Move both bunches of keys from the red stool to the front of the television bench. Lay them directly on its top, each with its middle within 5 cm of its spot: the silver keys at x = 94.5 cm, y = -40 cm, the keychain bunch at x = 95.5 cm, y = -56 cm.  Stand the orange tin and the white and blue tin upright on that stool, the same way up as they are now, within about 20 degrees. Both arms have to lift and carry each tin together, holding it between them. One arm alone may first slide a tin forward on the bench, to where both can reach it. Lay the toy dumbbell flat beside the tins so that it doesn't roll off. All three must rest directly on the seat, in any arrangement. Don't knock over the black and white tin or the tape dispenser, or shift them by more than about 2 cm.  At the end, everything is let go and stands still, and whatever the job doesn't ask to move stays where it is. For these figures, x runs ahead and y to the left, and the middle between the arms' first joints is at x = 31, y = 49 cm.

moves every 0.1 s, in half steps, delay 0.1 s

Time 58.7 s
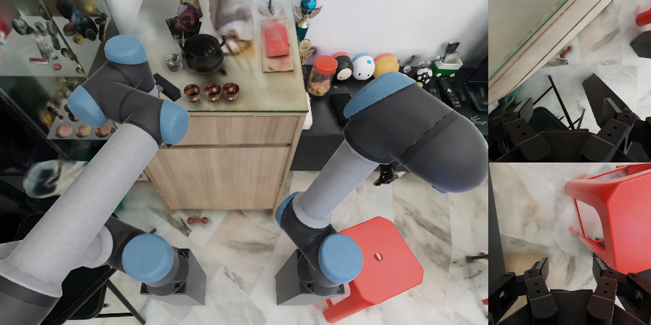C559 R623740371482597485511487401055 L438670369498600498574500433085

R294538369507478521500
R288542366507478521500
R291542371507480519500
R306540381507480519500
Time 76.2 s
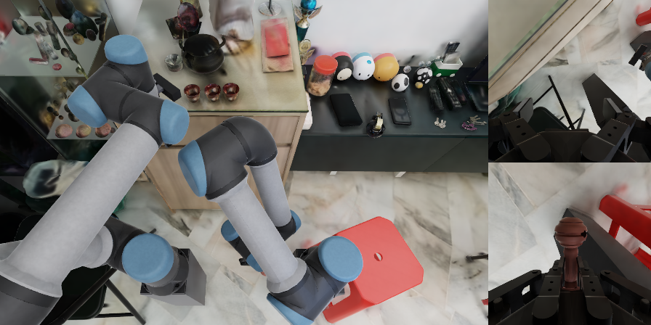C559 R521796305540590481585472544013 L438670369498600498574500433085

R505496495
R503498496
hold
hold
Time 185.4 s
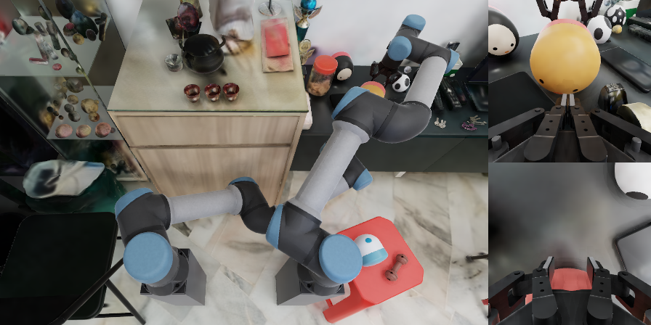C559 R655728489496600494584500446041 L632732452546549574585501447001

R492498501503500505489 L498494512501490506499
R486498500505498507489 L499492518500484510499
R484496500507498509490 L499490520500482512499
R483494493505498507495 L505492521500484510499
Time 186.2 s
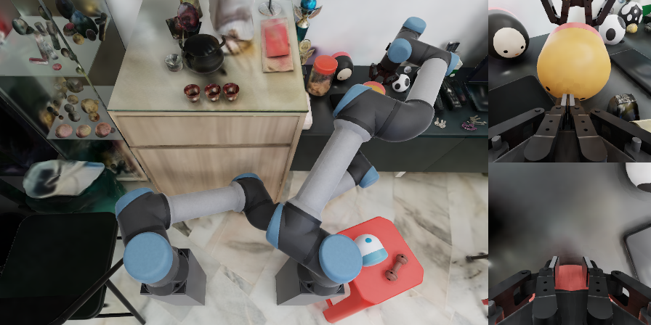C559 R652729488492600496585505447030 L632731456536551578589506455001

R493490491 L505498509
R495490493 L503498507
R497490495 L503498507
R499488496 L503496505
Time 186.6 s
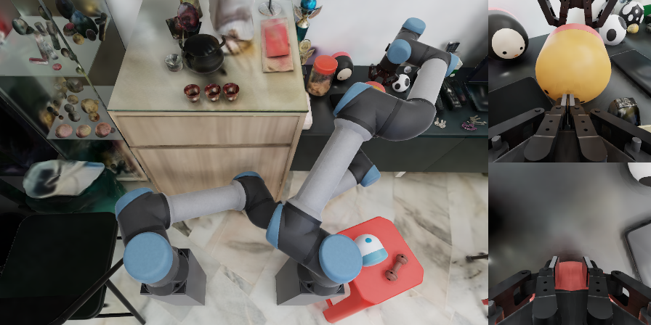C559 R651729487491600496585505447030 L633731457536551578589506455001

R497486495 L501492504
R495478495 L501482504
R495470495 L499474504
R493460495 L499464504
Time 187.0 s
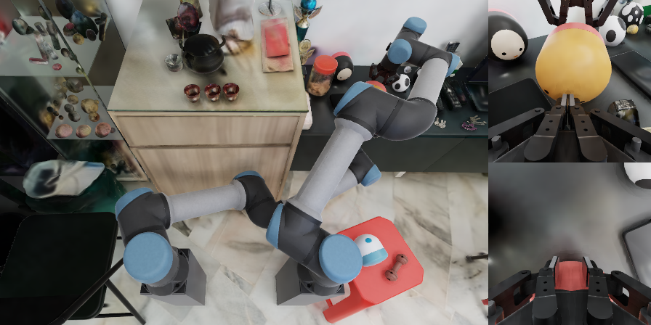C559 R652728487492600497585505447030 L633730457536551578589506455001

R493454495 L499458504
R493448495 L497452504
R491448493 L497450504
R491460493 L497460504
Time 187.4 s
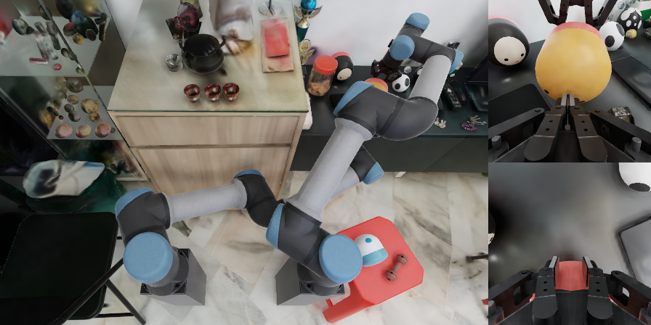C559 R652723487492600497585505447030 L633726458536551578589506455001

R491470493 L497470504
R491482493 L497480504
R491488493 L495488503
R491492493 L495492503
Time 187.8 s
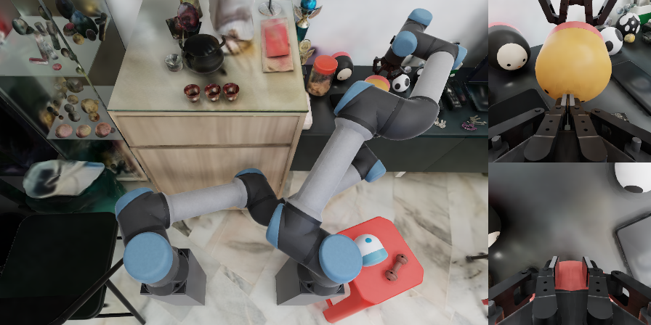C559 R652720487493600497585505447030 L633723458536551578589506455001

R489494492 L495492503
R489494494 L495494503
R489494494 L495494503
R491494495 L495494503
R491496495 L497494504
R491496495 L497494504
R489498494 L497496504
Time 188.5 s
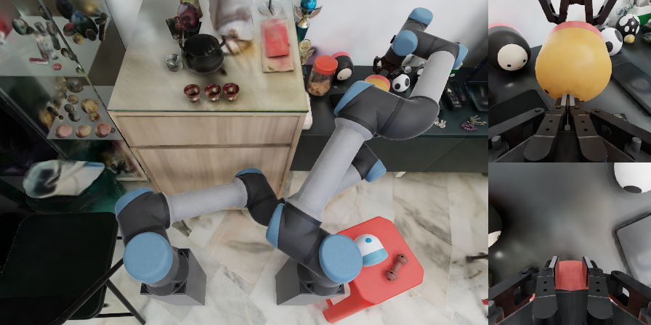C559 R652719487493600497585505447030 L633723458536551578589506455001

R489498494 L495496503
R489500494 L495496503
R491500495 L495496503
R491500495 L495496503
R489500494 L495496503
R490492484 L497490495
R492486474498502502500 L496482487502502498499
R491478464 L497476477504504499499
R492474458495504503500 L498474473505504497499
R490474458 L498478473504504499499
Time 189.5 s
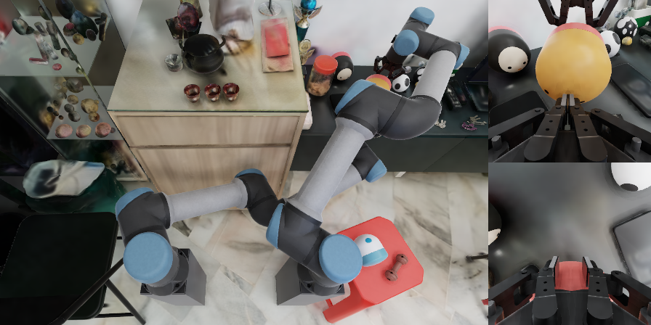C559 R652717485493600498584505447030 L634720456537550578589506454001

R491474456495504503500 L496480471504506499499
R491476454495504503500 L497482469504506499499
R491476452496506501500 L497482467504508499499
R492474448496506501500 L498482463503508496499
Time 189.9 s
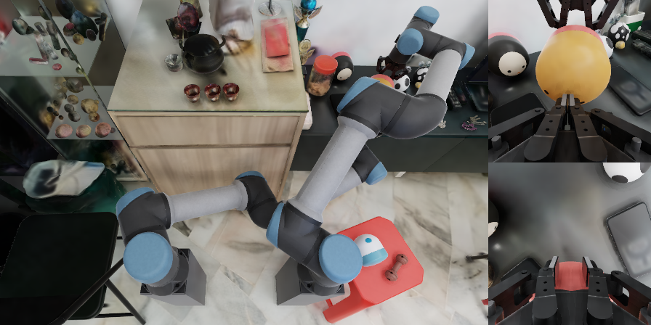C559 R653715481492600497584505445030 L634717453539549578588506452001

R492474448496506501500 L498482463503508496499
R492474446496506501500 L498482463503508496499
R494472446496506501500 L498482461502508498499
R493476452496504501500 L499486467502506498499
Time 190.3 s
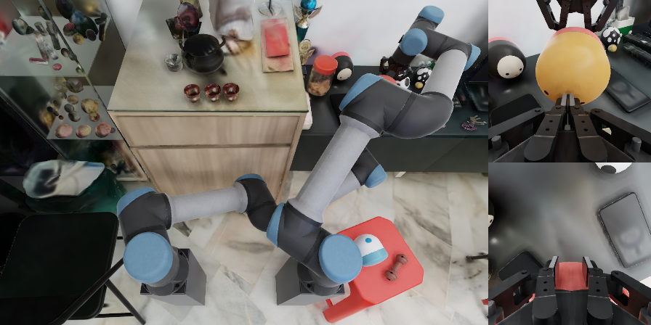C559 R654712476492600497582505443030 L634713448543547577586505449001

R493478452494506501500 L499488467502508498499
R495480451494506501500 L499492465500508498499
R496480449494508501500 L499492465500510498499
R496480447494508501500 L502492462500510498499
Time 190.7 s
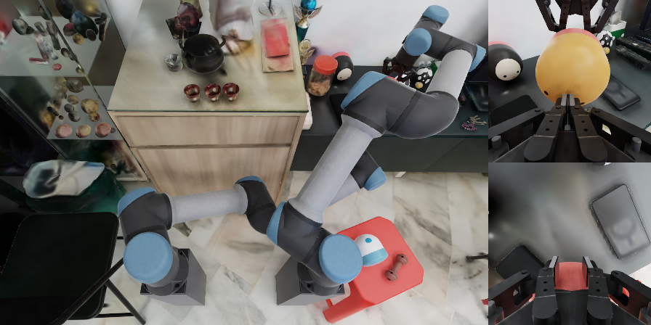C559 R655709471492600496580504441030 L634710444546546576584504447001

R496480445494508499500 L502492462500512498499
R496480445494508499500 L502494462500512498499
R496480445494508499500 L502494462500512498499
R495482451494508501500 L501496466500510498499
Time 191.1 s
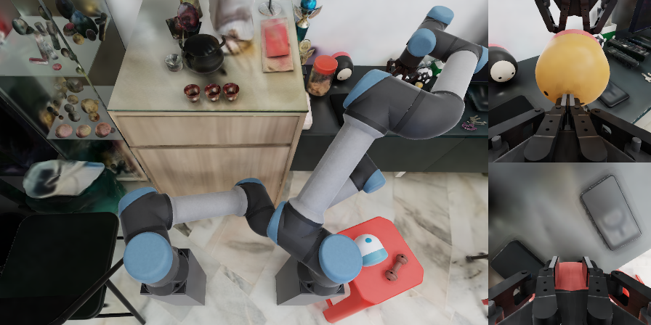C559 R656707466493600495578502438030 L634708439550545574582503443001

R496484449494508501500 L501498466498510498499
R498486449494510501500 L501500466498510500499
R498488445494510501500 L504502464498512500499
R498488445494510501500 L504504462498514500499
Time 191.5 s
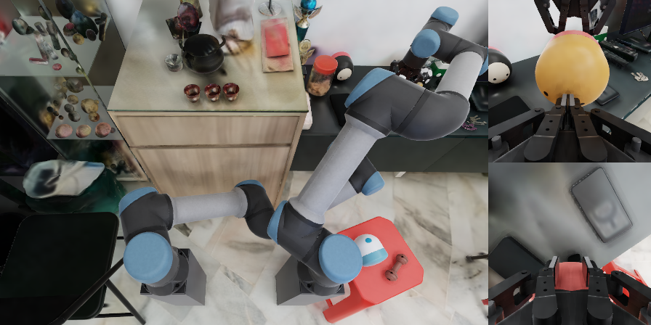C559 R657705461493600494576501435030 L635706436554544572580501440001

R499488443494512499500 L504504462498514500499
R499488443494512499500 L504504460498514500499
R499488443496512499500 L504506460498514500499
R496490449496510501500 L504506464498512500499
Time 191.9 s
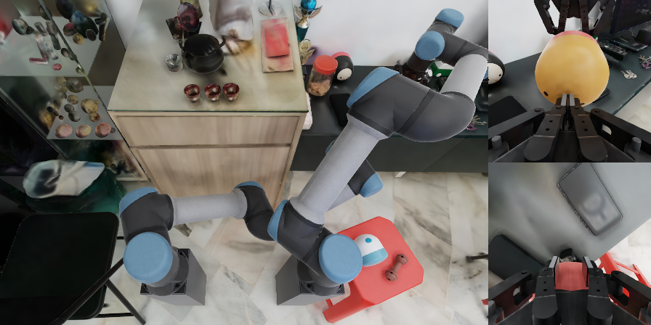C559 R659704456494600493573500432030 L635705431558544569576500435001

R498492449496510501500 L504508464498512500499
R498494449496510501500 L505510464496514499499
R498496447494512501500 L505512464496514499499
R498496445494512501500 L506512462496516501499
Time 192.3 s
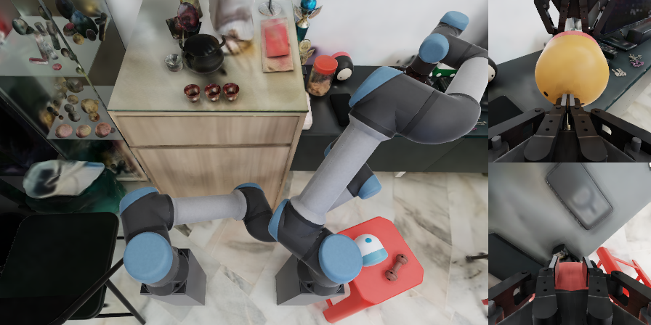C559 R660703451494600492570499429030 L636704427562544565573499432001

R498496445494512501500 L506512462496516501499
R499496443494512501500 L506514460496516501499
R499496443494514501500 L506514460496516501499
R495496451496512501500 L505514464498514502499
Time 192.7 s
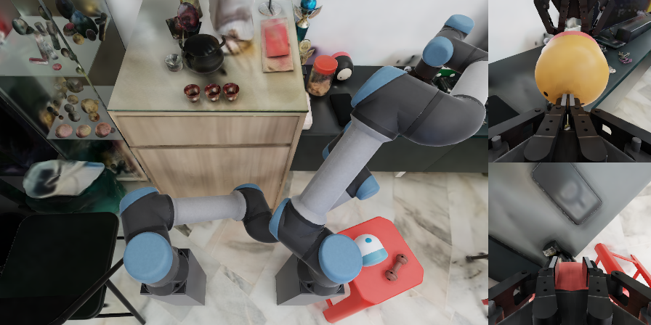C559 R663703444494599491566497425030 L636704423566544560568497427001

R495498451496512501500 L507516465498514502499
R497500451496512501500 L507518465498516502499
R498502449494512501500 L507520465496516501499
R498502447494514501500 L508520463496518501499
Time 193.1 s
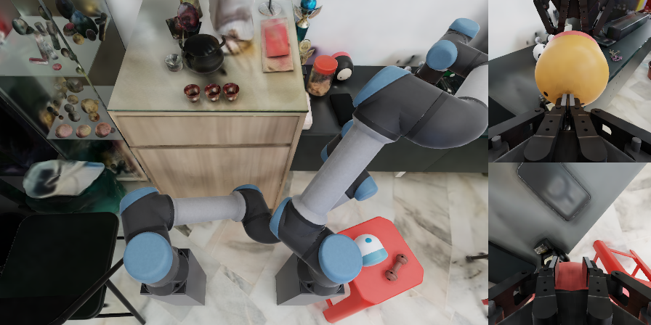C559 R664703440494599490562496422030 L637703419569545556564496424001

R498502445494514501500 L508522461496518501499
R496502445496514501500 L508522461496518501499
R496504447496514501500 L508522461496518501499
R495502453496512501500 L507522467496516501499
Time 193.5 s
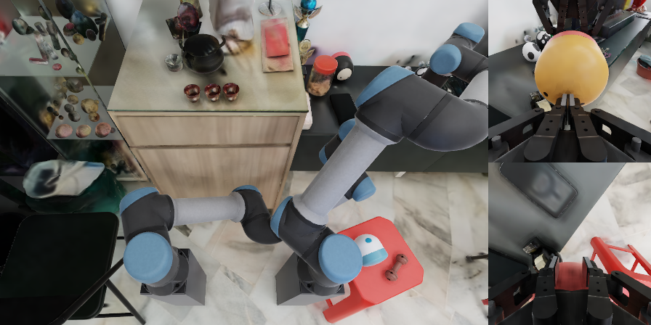C559 R666703434494599489557495418030 L638704415574545551559495419001

R495504455496512501500 L507522467495514503499
R495506453496512501500 L507524467495514503499
R495506453496514501500 L507526467495516503499
R495508451496514501500 L507526465495516503499
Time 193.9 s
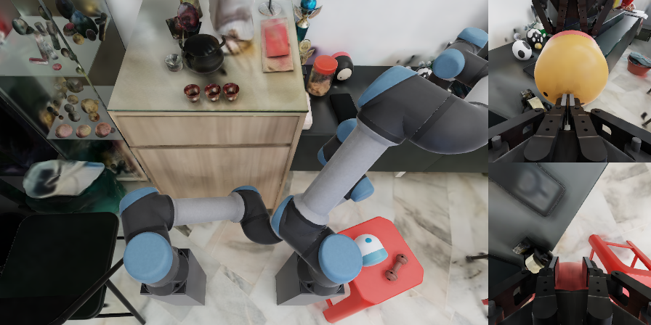C559 R668704428494599489552493415030 L638705411577546545553494416001

R496508449494514501500 L507528465495516503499
R496508449494514501500 L508528463495516503499
R496510449494514501500 L510528463495516503499
R493508454495512503500 L507526467495514503499
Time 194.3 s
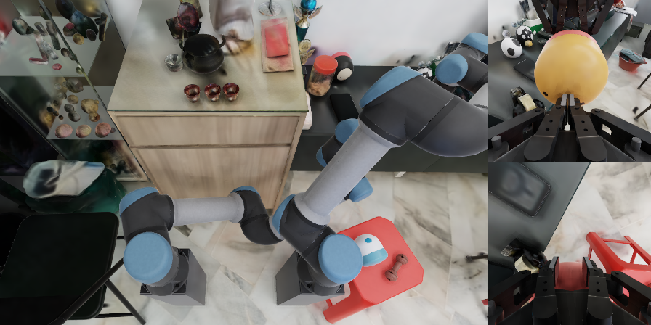C559 R670705423494599488547492412030 L639706408579546540549492413001

R493508454495514503500 L509528467497516504499
R493510454495514503500 L507528467497516504499
R493512454495514503500 L509530467495516503499
R493512452496514501500 L509532465495518503499
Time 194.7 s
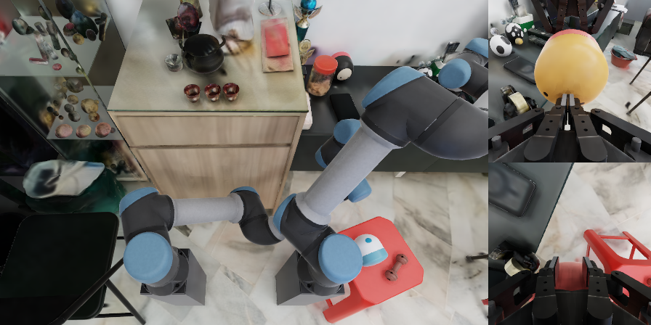C559 R671706418493599487541491409030 L640707404581547534543491410001

R493512452496514501500 L509532465495518503499
R493514450496516501500 L509532465495518503499
R493514450495516503500 L510532463495518503499
R492512458495514503500 L509530467495514503499
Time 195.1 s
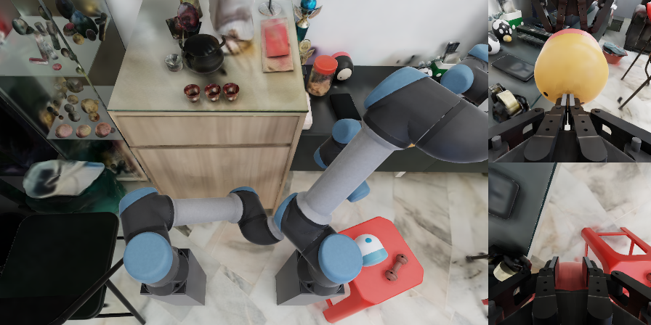C559 R673708412493599486535489407030 L640709401583548528537490407001

R490512458495514503500 L509530467495514503499
R490514458495512503500 L509532467495516503499
R491514456495514503500 L509532467495516503499
R491516454495514503500 L509534465495518505499
